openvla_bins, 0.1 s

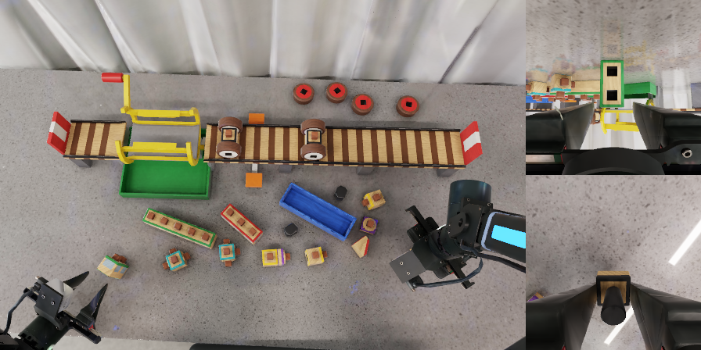R 328 156 791, -1 32 95, 50 82 -28, 31. L -331 212 755, 44 -56 70, -87 -47 17, 45. Camera 845, -1 -33 -94

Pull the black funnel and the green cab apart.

129 129 130 128 128 128 0 127 129 127 128 128 128 142
